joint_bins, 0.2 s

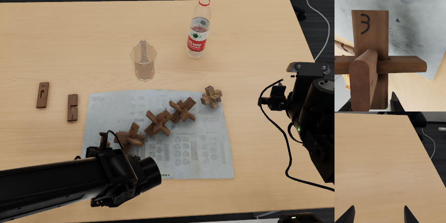R joints 3 54 36 -7 14 -2, 333 -335 177, 86 -20 -47, -17 -98 12, 45. L joints -64 91 51 -61 -47 24, 203 167 73, 58 44 -68, -81 21 -56, 28. Camera -1 4 704, 46 -5 -88, -5 -100 3

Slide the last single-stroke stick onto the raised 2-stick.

102 99 125 84 115 132 133 127 129 129 127 128 127 0
